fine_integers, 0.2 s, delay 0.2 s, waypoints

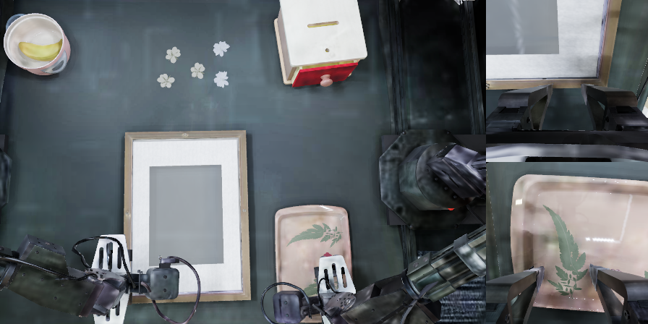R -217 -250 15, -1 0 -100, 100 9 -1, 51. L -176 137 39, -1 -1 -100, -100 -1 1, 37. Camera -79 -55 810, 14 -4 -99, -1 -100 4
-21705,-24992,1503,-21159,-23156,174,5069,-17603,13660,3877,22199,-21984,6,3688

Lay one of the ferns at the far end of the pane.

-21307,-24968,1110,-21353,-23181,176,4154,-17542,13807,3556,22306,-21997,-101,3648
